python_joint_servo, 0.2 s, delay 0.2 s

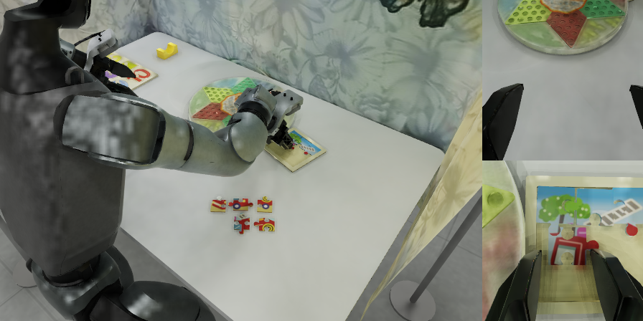R joints -65 -18 26 39 76 43 -48, 401 -114 16, 54 -12 -83, -22 -98 0, 35. L joints -3 39 34 -51 -17 75 -57, 234 187 127, 65 -48 -58, -59 -81 1, 81. Camera -156 -451 579, 55 46 -70, 64 -77 0
right.servo_j([-1.140, -0.316, 0.448, 0.681, 1.331, 0.757, -0.834])
right.gripper.move(0.035)
left.servo_j([-0.048, 0.686, 0.594, -0.894, -0.299, 1.310, -0.990])
left.gripper.move(0.081)

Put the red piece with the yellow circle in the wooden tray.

right.servo_j([-1.134, -0.322, 0.431, 0.645, 1.351, 0.785, -0.878])
right.gripper.move(0.034)
left.gripper.move(0.082)
